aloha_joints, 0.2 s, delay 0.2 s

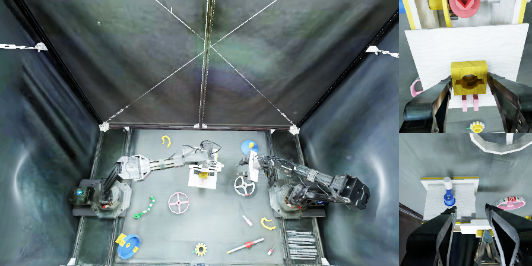R joints -37 -25 53 30 34 128, 126 -190 130, 7 56 -83, -99 10 -2, 36. L joints 13 29 -24 -1 84 -71, 100 -10 142, -1 0 -100, -11 -99 0, 44. Camera -230 48 1236, 46 -3 -89, 0 -100 3
[0.235, 0.505, -0.427, -0.022, 1.474, -1.245, 0.70, -0.649, -0.436, 0.929, 0.525, 0.601, 2.241, 0.57]

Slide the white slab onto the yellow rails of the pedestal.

[0.278, 0.530, -0.464, -0.018, 1.476, -1.212, 0.64, -0.649, -0.436, 0.929, 0.525, 0.601, 2.241, 0.58]
